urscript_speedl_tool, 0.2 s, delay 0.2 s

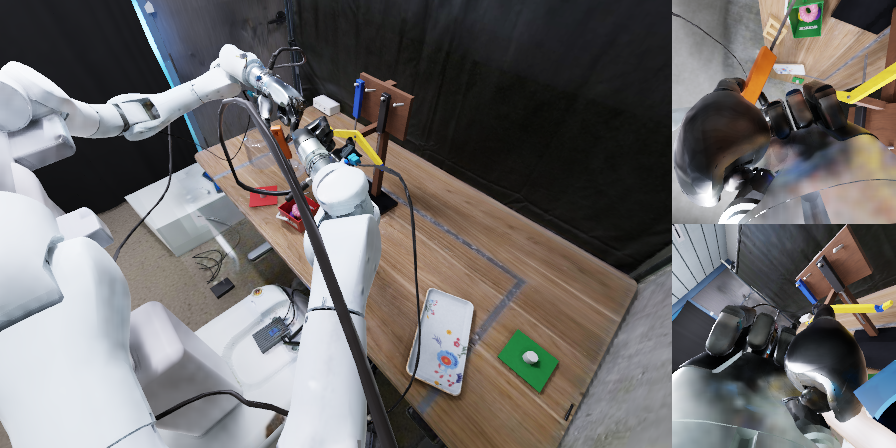R 1 355 555, 48 4 88, 88 -4 -48, 40, tips -26 -136 245, -23 -186 245, -5 -142 145, 21 -138 143, 37 -147 131. L -143 397 611, -5 67 -74, 99 -6 -12, 23, tips -41 150 229, -42 185 228, -20 154 132, 0 155 130, 15 166 116. Camera 750, -1 76 65, 100 1 0

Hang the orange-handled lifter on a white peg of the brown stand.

speedl(in_tool([-0.113, -0.230, -0.059, 0.77, 0.30, -0.20]), a=5) # right
rq_move(125) # right
set_thumb([0.000, 0.000, 0.000]) # right
set_index([0.000, 0.000, 0.000]) # right
set_middle([0.000, 0.000, 0.000]) # right
set_ring([0.000, 0.000, 0.000]) # right
set_little([0.000, 0.000, 0.000]) # right
speedl(in_tool([0.006, -0.002, 0.005, 0.01, 0.00, -0.03]), a=5) # left
rq_move(255) # left
set_thumb([0.000, 0.000, 0.000]) # left
set_index([0.000, 0.000, 0.000]) # left
set_middle([0.000, 0.000, 0.000]) # left
set_ring([0.000, 0.000, 0.000]) # left
set_little([0.000, 0.000, 0.000]) # left
